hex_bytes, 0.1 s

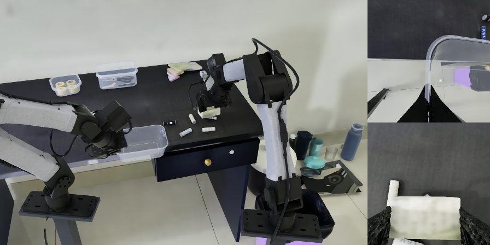R 96 758 1115, -20 86 48, 93 1 37, 74. L -214 749 870, 11 80 60, 94 -27 19, 1. Camera 819, 0 60 80, 100 0 0

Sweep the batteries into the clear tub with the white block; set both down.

8177B180D7F88098086AA7B28377E57EA7F681FFFF
